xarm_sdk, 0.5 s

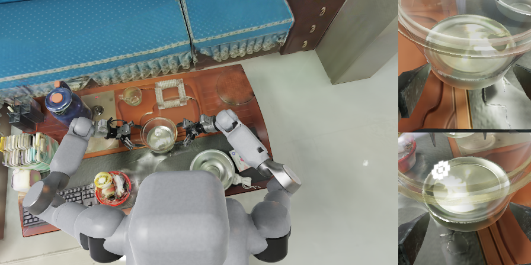R 451 94 138, -4 83 -55, 100 5 -1, 88. L 443 238 143, 6 -83 -55, -100 -7 1, 88. Camera 15 -30 1349, 35 0 -94, 0 -100 0
right.set_servo_cartesian([451.2, 94.1, 138.0, -179.2, -56.4, 92.1])
right.set_gripper_position(850)
left.set_servo_cartesian([443.2, 238.3, 142.8, 178.9, -56.8, -84.9])
left.set_gripper_position(850)

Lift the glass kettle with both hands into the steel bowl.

right.set_servo_cartesian([390.9, 14.1, 175.1, -179.7, -58.0, 88.3])
left.set_servo_cartesian([395.6, 142.1, 175.4, 180.0, -57.8, -91.3])
